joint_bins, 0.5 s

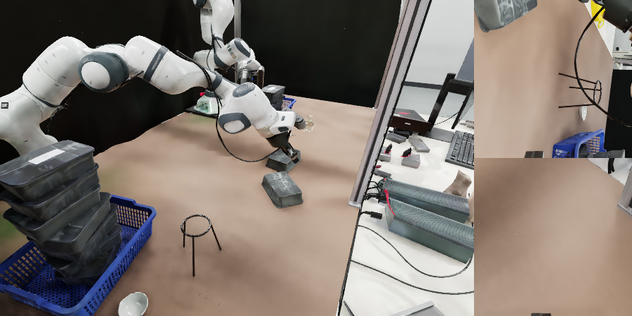R joints 32 52 1 -74 24 161 -36, 744 -48 147, 41 44 -80, 72 -69 0, 0. L joints -35 -10 -2 -148 -124 148 52, 415 149 270, 37 -82 -43, 17 -39 90, 0. Camera 948 -853 630, -42 75 -51, 87 49 0

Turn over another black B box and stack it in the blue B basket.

126 159 135 155 129 141 125 161 128 128 128 128 128 128 128 0
